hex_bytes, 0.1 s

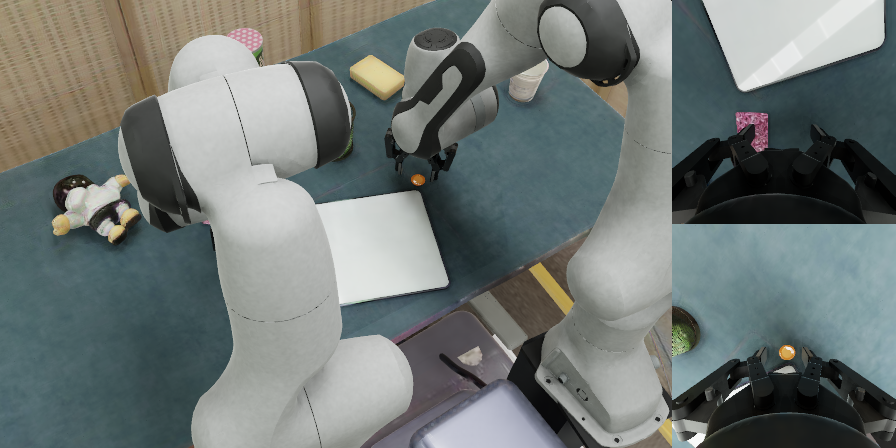R 159 1092 905, 0 100 0, 95 0 -30, 56. L -193 1088 758, -1 100 2, -11 2 -99, 85. Camera 1121, 0 82 58, 100 0 0

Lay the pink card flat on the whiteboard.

8008008008008008005757E87B18157F97F680C000
